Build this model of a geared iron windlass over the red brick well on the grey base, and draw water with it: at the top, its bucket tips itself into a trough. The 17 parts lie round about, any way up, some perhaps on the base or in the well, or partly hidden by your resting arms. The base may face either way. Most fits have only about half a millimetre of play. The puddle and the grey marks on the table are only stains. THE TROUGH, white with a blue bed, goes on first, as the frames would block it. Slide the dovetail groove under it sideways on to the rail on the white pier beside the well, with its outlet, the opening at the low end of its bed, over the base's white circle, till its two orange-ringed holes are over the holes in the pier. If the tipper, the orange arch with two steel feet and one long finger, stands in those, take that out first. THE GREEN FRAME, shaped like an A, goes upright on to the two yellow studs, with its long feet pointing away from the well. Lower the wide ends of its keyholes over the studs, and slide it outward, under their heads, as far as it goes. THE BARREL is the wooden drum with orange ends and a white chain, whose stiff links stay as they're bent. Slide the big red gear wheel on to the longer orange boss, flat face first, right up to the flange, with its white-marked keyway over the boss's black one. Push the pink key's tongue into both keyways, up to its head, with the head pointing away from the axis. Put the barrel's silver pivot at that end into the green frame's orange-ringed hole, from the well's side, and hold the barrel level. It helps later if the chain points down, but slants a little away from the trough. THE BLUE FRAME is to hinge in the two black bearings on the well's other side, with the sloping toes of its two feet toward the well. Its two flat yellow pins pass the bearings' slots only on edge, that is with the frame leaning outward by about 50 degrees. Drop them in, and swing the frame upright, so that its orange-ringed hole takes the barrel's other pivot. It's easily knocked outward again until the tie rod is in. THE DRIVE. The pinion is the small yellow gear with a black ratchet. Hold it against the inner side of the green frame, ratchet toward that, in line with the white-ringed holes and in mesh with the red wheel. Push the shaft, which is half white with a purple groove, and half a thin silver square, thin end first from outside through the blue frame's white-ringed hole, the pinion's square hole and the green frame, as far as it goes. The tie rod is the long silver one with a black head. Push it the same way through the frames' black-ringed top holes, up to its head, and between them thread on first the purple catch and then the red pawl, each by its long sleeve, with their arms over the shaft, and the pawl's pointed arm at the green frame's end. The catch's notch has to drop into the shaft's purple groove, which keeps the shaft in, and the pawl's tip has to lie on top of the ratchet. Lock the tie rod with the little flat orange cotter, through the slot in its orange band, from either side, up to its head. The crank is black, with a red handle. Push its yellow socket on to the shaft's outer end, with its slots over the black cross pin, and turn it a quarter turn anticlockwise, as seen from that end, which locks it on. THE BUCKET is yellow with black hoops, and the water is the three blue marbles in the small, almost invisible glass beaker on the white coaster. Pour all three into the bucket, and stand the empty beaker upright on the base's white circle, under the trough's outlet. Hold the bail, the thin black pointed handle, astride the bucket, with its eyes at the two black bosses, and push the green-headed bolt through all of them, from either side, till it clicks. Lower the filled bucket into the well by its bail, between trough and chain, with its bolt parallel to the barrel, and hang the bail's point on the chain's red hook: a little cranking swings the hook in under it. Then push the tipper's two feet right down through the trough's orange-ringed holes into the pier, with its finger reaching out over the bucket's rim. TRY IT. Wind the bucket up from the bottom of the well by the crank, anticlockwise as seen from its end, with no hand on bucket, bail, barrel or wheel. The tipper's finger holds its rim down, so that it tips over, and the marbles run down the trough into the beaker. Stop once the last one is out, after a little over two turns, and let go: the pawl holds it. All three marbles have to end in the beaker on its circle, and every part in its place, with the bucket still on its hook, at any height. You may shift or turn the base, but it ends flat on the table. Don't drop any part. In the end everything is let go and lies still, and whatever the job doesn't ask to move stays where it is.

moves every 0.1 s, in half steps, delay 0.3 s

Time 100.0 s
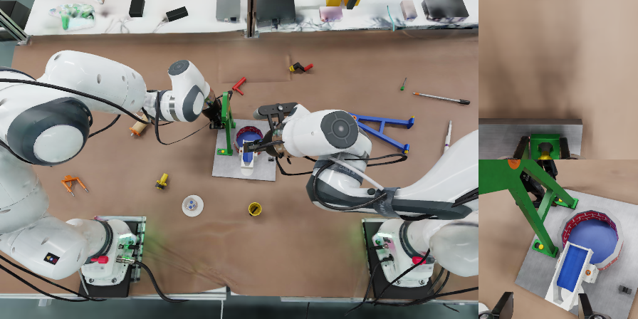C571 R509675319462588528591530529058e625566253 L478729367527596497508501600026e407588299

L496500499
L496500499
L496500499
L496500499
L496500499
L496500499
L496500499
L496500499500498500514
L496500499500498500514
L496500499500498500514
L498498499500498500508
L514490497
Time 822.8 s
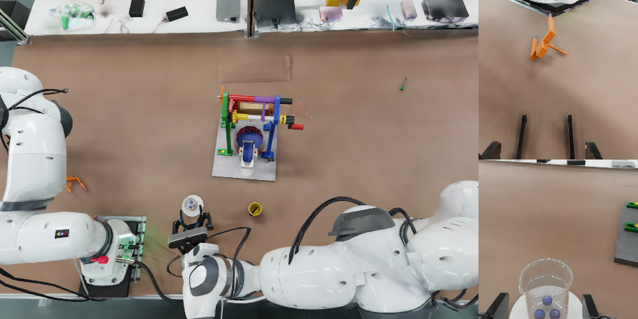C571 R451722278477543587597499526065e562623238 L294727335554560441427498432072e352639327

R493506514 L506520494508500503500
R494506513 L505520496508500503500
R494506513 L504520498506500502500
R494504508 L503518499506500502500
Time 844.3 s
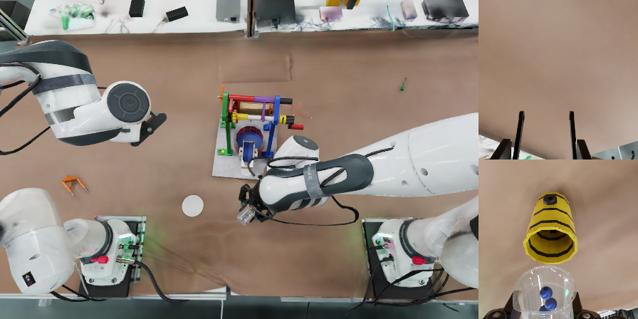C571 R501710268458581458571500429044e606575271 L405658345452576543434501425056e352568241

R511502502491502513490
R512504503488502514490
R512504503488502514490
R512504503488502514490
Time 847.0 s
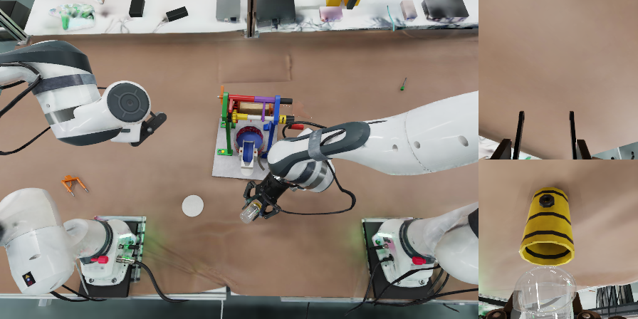C571 R504709269446565447571501429044e607576278 L405658345452576543434501425056e352568241

R486488496529502474490
R487486498532502473490
R487488501536502471490
R487488501538502468490
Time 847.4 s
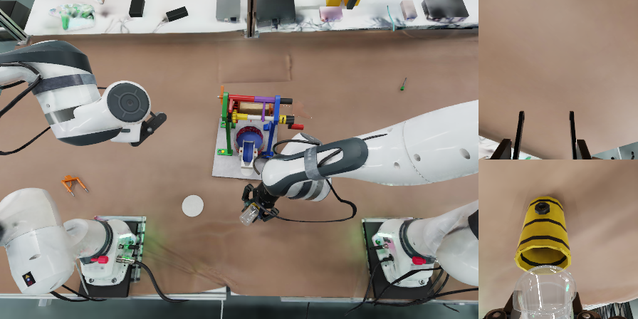C571 R503712268455576453571499430044e606576275 L405658345452576543434501425056e352568241

R486488500541504467490
R483486501541504467490
R478482500542504470490
R479480498540504469490
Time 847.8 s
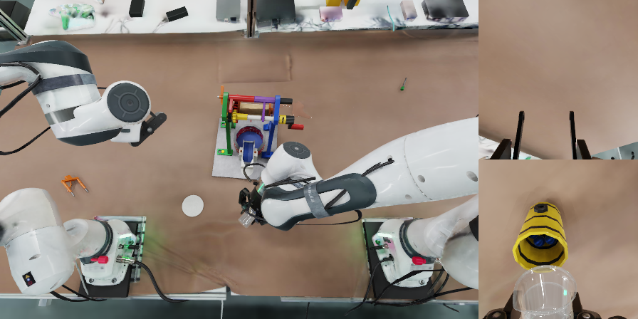C571 R503713267467587463572498431044e605575270 L405658345452576543434501425056e352568241

R479480498538502468490
R478480500538502468490
R476484503529502478490
R476492508519502489490
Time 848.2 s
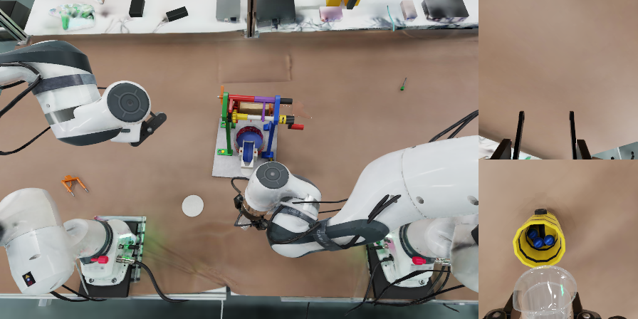C571 R502713265485597482572498430044e602575265 L405658345452576543434501425056e352568241

R478498512511502495490
R482502517508502498490
R483500515507502500490
R482496512507502500490
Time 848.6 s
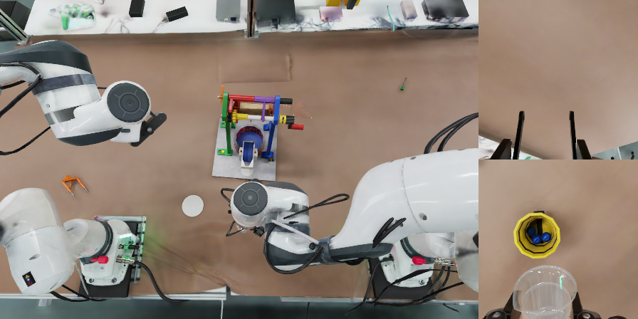C571 R502711263498600495572498430044e600576261 L405658345452576543434501425056e352568241

R482494509507502500490
R483494508507500500490
R483494508507500500490
R483494508507500500490
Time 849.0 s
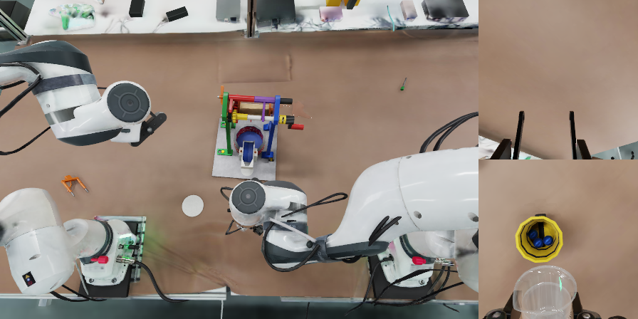C571 R501712264499600495571497430044e598576261 L405658345452576543434501425056e352568241

R483494508507500500490
R483494508507500500490
R487496506507502500490
R491498503
R496500499
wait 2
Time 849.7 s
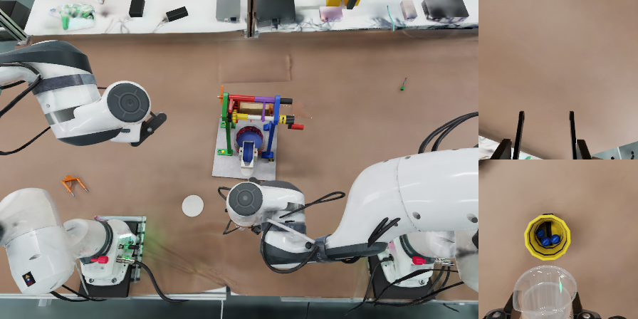C571 R500711265499600498571499430044e598576261 L405658345452576543434501425056e352568241

hold
R499474504
R499450504503500499490
R499410519511498491490
R502376530520496485490
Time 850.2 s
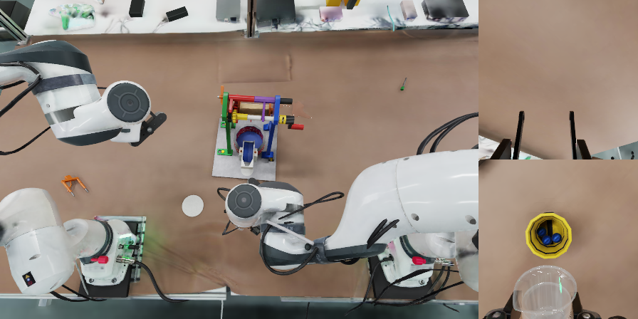C571 R499711265499600499571500430044e598577261 L405658345452576543434501425056e352568241

R502368544529496478490
R500374550536494476490
R498404554538494472490
R494432556537494470490
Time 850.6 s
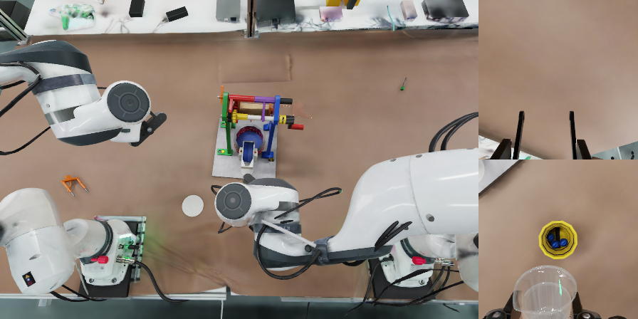C571 R499701269506600505572499431044e599576260 L405658345452576543434501425056e352568241

R489460555537494467490
R481480557537492467490
R477498557537492467490
R475508555537492467490
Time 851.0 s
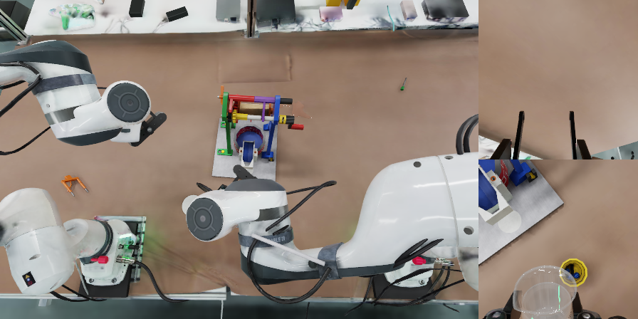C571 R500684278520595526574503433044e598576257 L405658345452576543434501425056e352568241

R476518554535494466490
R478522550534494467490
R478528543529494471490
R480532537527494475490
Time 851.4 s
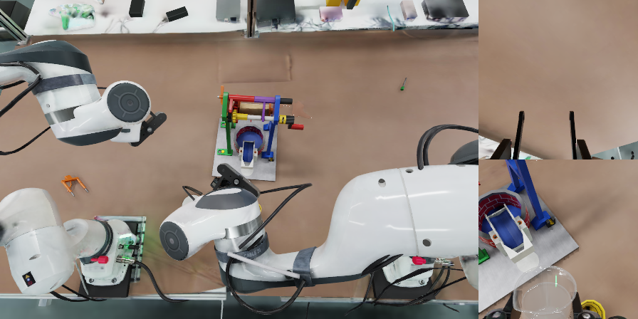C571 R499681287534582546577503437044e588583256 L405658345452576543434501425056e352568241

R483536532522494478490
R487536530519496479490
R489542527516496480490
R491546528515496481490
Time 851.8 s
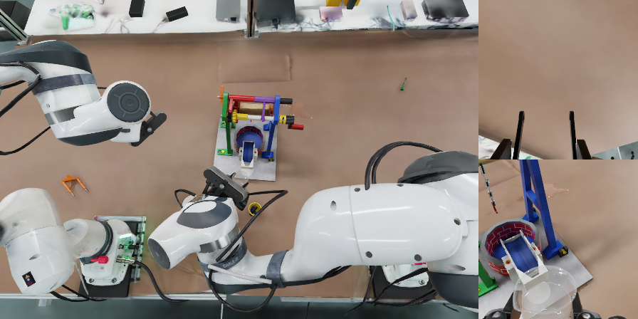C571 R497685295543567560579503439044e578593253 L405658345452576543434501425056e352568241

R489558527515494481490
R491566525515494481490
R491574521512496482490
R492582519511496483490
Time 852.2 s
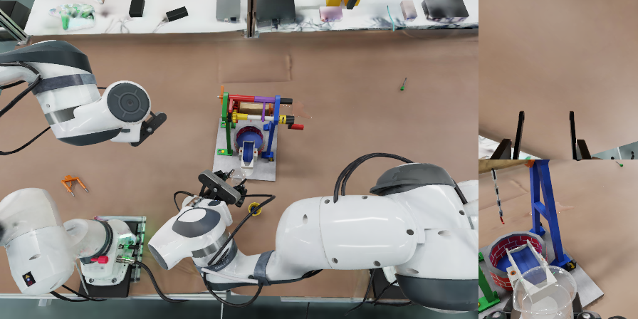C571 R496691300548556567580503440044e571601252 L405658345452576543434501425056e352568241

R493588514509498487490
R494586513507498490490
R494572508503498492490
R495562504502498494490
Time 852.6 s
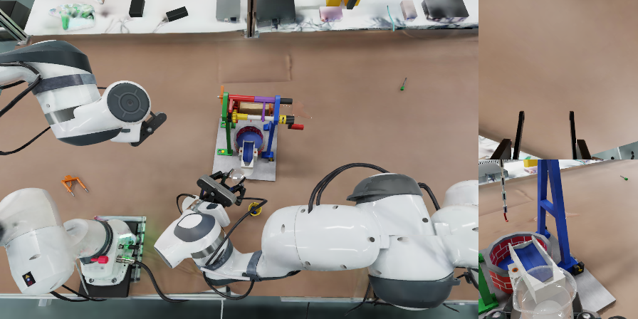C571 R496701303551547572582501442044e565611250 L405658345452576543434501425056e352568241

R496552502
R494544501
R496540502
R496532502
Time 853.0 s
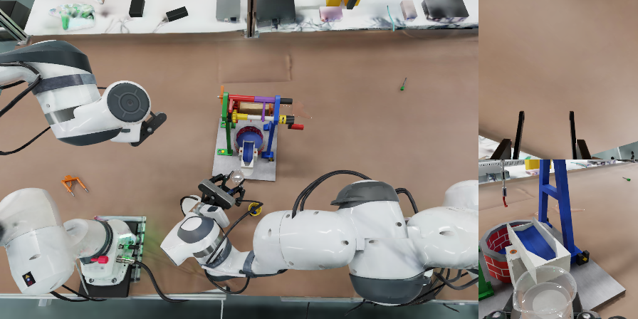C571 R495712304552542574582501443044e561621249 L405658345452576543434501425056e352568241

R497530501
R497530501
R497532501
R497534501
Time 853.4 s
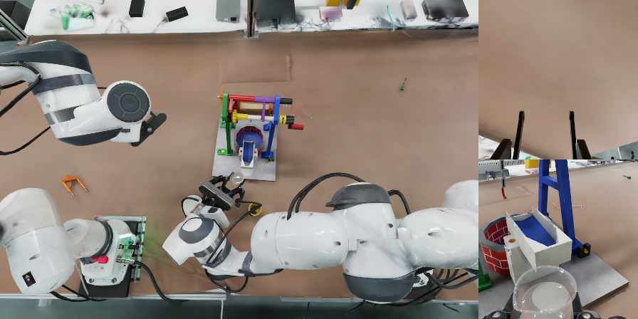C571 R495716305552541575582501442044e560625249 L405658345452576543434501425056e352568241

R497534501
R497530501
R497524501
R496520499494498498490
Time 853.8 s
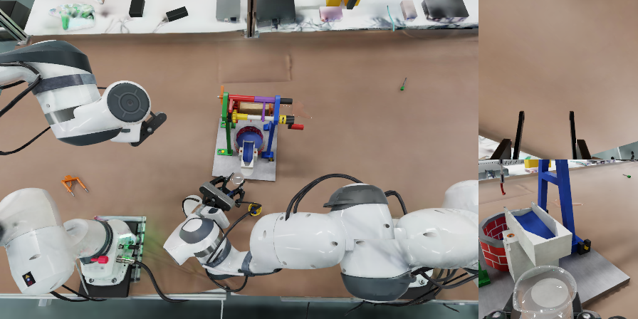C571 R495718305552541575582501442044e560626249 L405658345452576543434501425056e352568241

R496516499494498498490
R497516501494498498490
R497516501494498498490
R499516502494498498490
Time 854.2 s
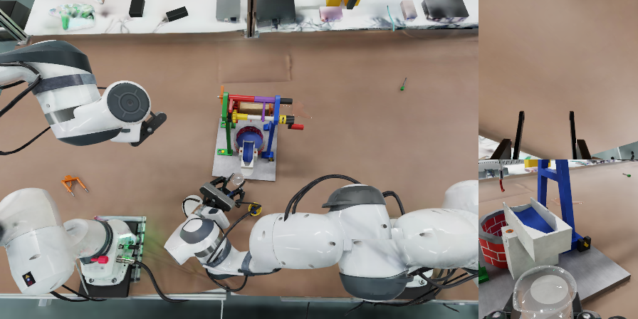C571 R495720305552541575582501442044e559628249 L405658345452576543434501425056e352568241

R499516502494498498490
R500516500494498498490
R500516500494498498490
R500516500494498498490
R500516500494498498490
R500516500494498498490
R500516500494498498490
R500514500494498498490
R500508500
R503504499
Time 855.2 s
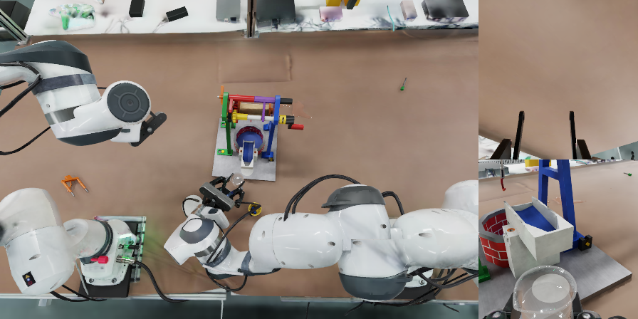C571 R495720305552541575582501442044e559628249 L405658345452576543434501425056e352568241

hold
hold
R506502502
R508504506
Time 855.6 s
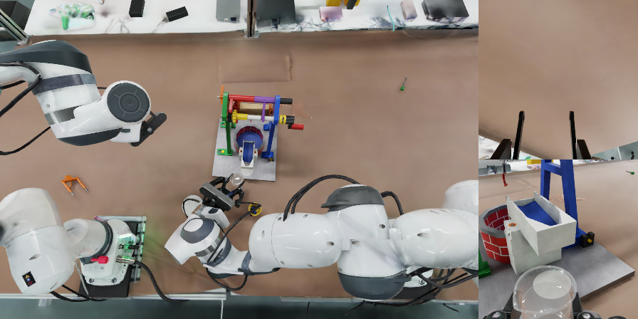C571 R495721305551542575582500443044e559628249 L405658345452576543434501425056e352568241

R511506509
R515506510
R518508512
R520508513
R520504513
R520502513
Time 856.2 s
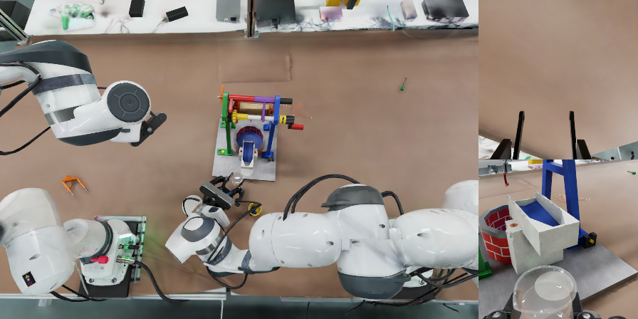C571 R495722306551542575583500444044e559628249 L405658345452576543434501425056e352568241

R522498514
R524498514
R527498518
R529498522
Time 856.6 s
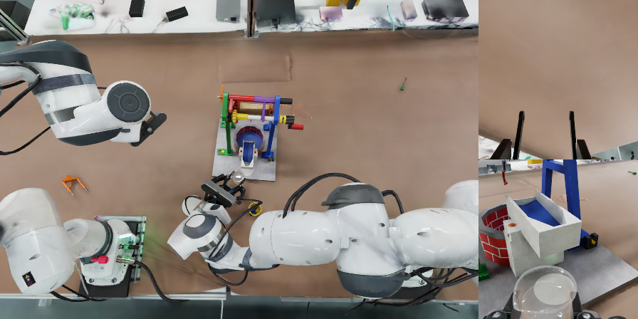C571 R496723308552541575582500443044e559628250 L405658345452576543434501425056e352568241

R532498524
R534498525
R534498525
R532498524
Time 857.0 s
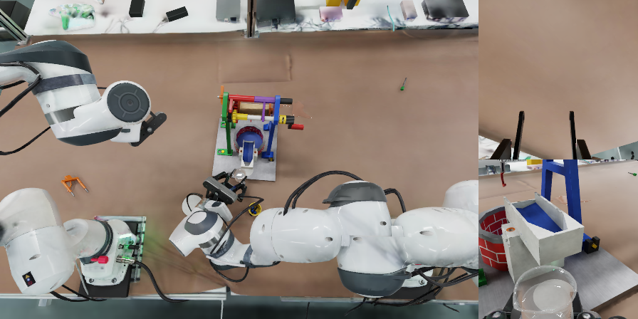C571 R497723311552541575582500443044e560627251 L405658345452576543434501425056e352568241

R528498516
R526498515
R524498514
R523498513
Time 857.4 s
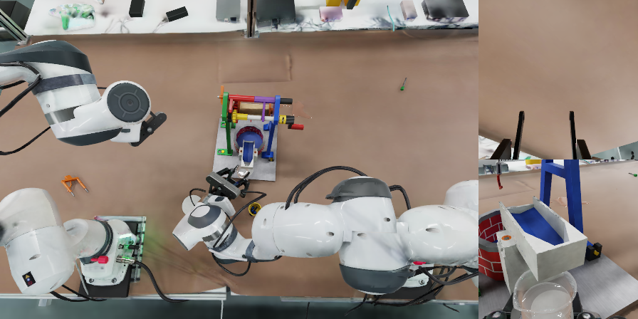C571 R500723314552541574582499443044e560625253 L405658345452576543434501425056e352568241

R523498513
R521498512
R521500512
R521500512
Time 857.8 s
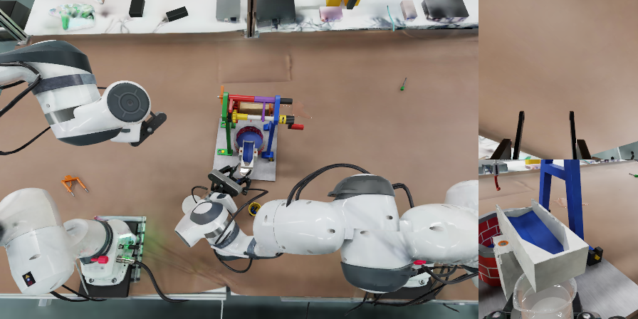C571 R502723316553541574582498443044e561623253 L405658345452576543434501425056e352568241

R521502509
R518504505
R515504503
R515504503
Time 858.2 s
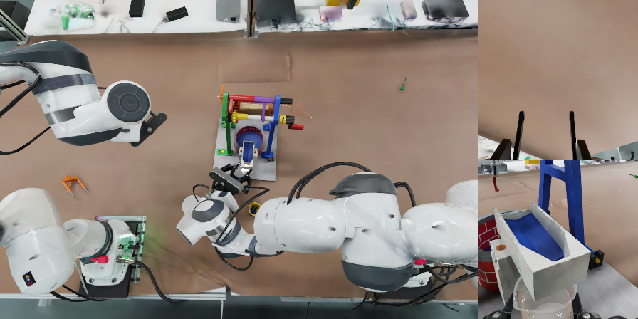C571 R503723318553541574582498443044e561622254 L405658345452576543434501425056e352568241

R515502503
R515502503
R515502503
R515502503
R513502502
R514502500
R513502499
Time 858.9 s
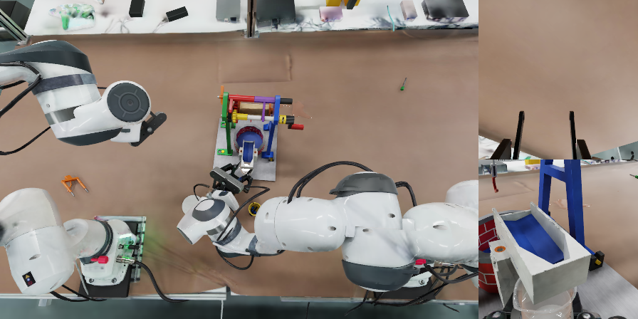C571 R503723318552541574582498443044e561622254 L405658345452576543434501425056e352568241

R509502497
R508502496
R506502494
R506502494
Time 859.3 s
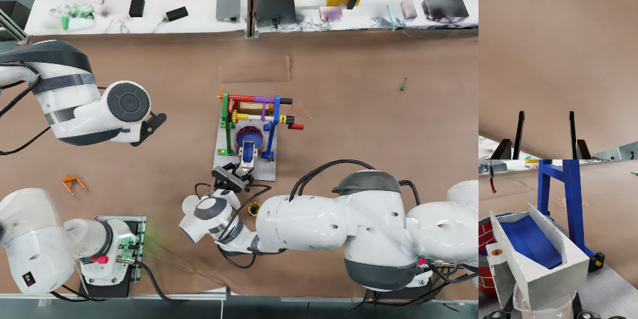C571 R504723319552542574582499443044e562620255 L405658345452576543434501425056e352568241

R506502494
R506502494
R506502494
R506502494
R506502494
R505502496
R504502498
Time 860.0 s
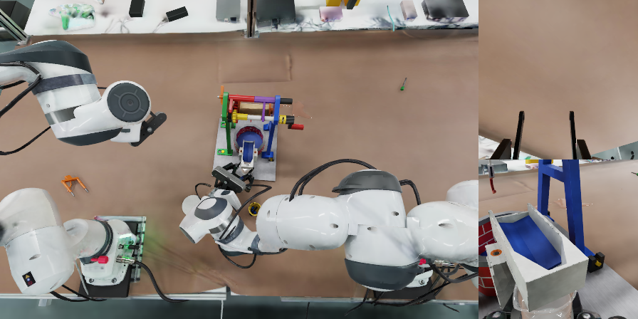C571 R504723319551542575582499443044e562620255 L405658345452576543434501425056e352568241

hold
hold
hold
hold
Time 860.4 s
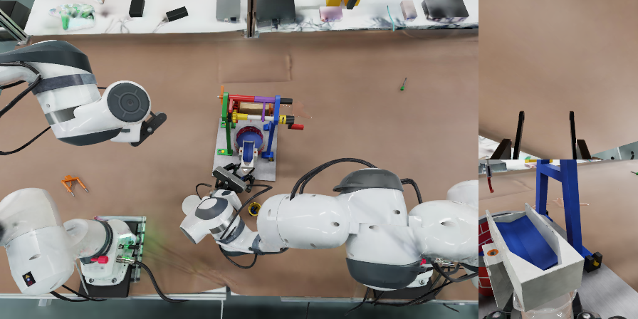C571 R505723318552543574582499443044e562619255 L405658345452576543434501425056e352568241

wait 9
R501502498498502499515
R501502498498502499515
R501502498498502499515
R500502500500502500511
hold
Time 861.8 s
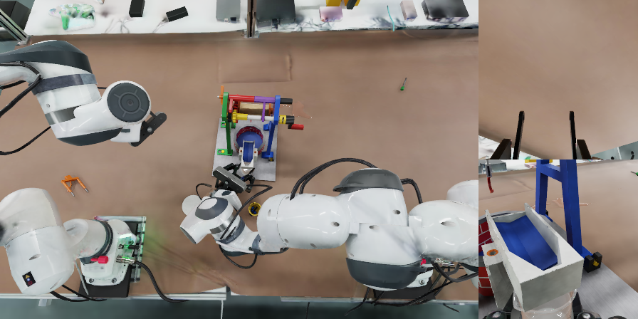C571 R505723318552543574582499443046e562619255 L405658345452576543434501425056e352568241

R496496499
R494496498
R494496498
R494496498
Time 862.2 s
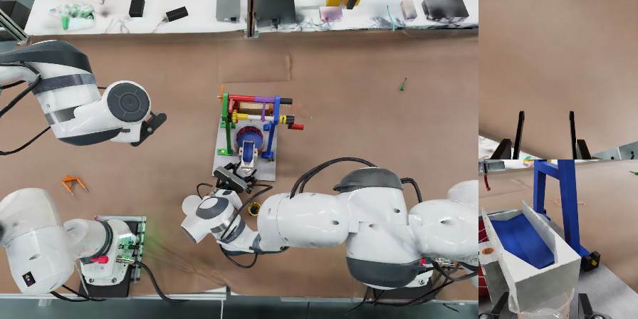C571 R505724318552543574582499443059e562619256 L405658345452576543434501425056e352568241

R494496498
R494496498
R494496498
R494496498
R493496500
R493496500
R496498499
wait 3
R487490487 L504474498499498497490
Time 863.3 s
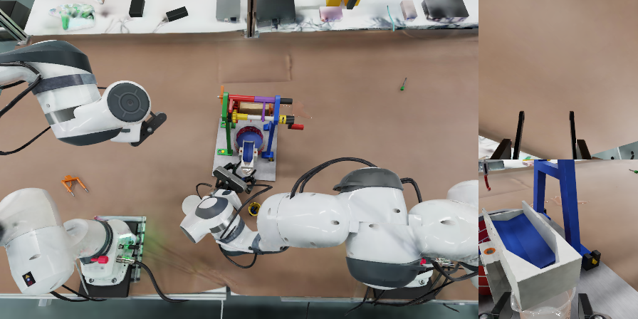C571 R505723318552543574582499443059e562619255 L405658345452576543434501425056e352568241

R477480470 L509448494501496496490
R469472460 L526434476497486486490
R466470453 L539428459494476479490
R472476462 L537442460496478481490
R472478462500498493500 L544456452497472476490
R471478461500498493500 L552472444496466471490
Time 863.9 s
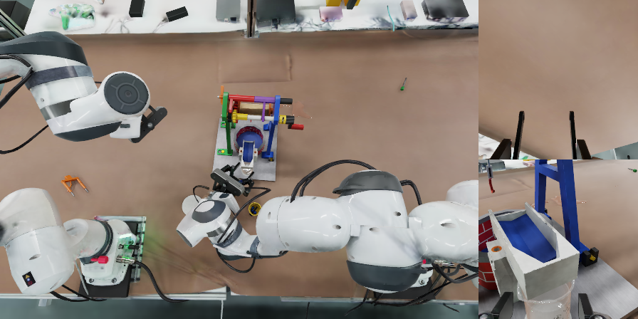C571 R502721314551544574582501442059e562619254 L408653344453578540437502422056e353568241

R475456466499500494500 L562484433494458469490
R479436474 L567490432494454469490
R491416484 L564494437493456474490
R500402493 L560500446493458478490
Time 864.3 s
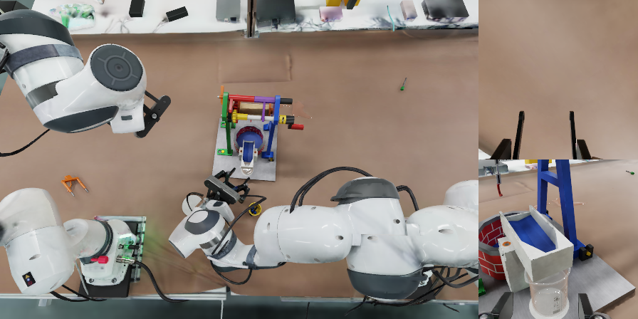C571 R498717308551543574582501443059e562620251 L415646338458585532449507414056e353567240

R508400496 L550502454494464484490
R518394498496498495500 L548504457493464486490
R529394500496498495500 L545504458493466486490
R538392501496498495500 L545502458493466486490
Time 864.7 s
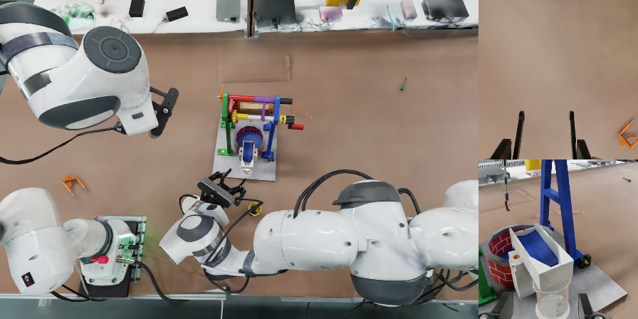C571 R495707305552543574582501442059e562618249 L425645329466592521469510405056e355567241

R539416502496498495500 L532500466495472489490
R546416507496496495500 L532500466496472492490
R554416510498496496500 L534502463494470491490
R560410514499496494500 L539502459492466490490
